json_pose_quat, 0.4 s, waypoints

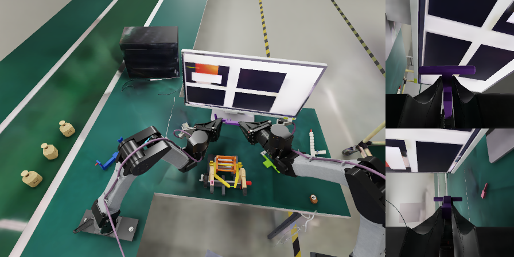R 440 -25 174, 86 49 -17, -6 -24 -97, 11. L 460 72 149, 99 -17 -1, 5 24 97, 11. Camera -141 80 869, 60 11 -79, 18 -98 0
{"right": {"position": [0.440, -0.025, 0.174], "rotation": [0.526, -0.693, 0.325, -0.372], "gripper": 0.011}, "left": {"position": [0.460, 0.072, 0.149], "rotation": [0.589, 0.484, 0.522, 0.384], "gripper": 0.011}}

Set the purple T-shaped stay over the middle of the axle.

{"right": {"gripper": 0.000}, "left": {"gripper": 0.024}}
